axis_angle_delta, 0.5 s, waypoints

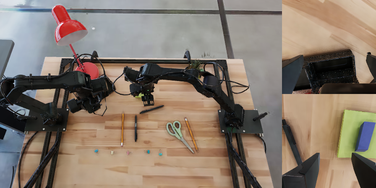R 130 -17 56, 0 3 -100, 99 12 1, 40. L 57 255 112, 1 -1 -100, -50 87 -1, 79. Camera -304 7 1029, 41 0 -91, 1 -100 0

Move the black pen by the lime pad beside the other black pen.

right position: -6.2 -3.0 -1.4; rotation: -0.19 0.03 0.98 10.9; gripper: 4.0
left position: 0.0 0.0 0.0; rotation: 0.31 0.14 -0.94 0.1; gripper: 8.0
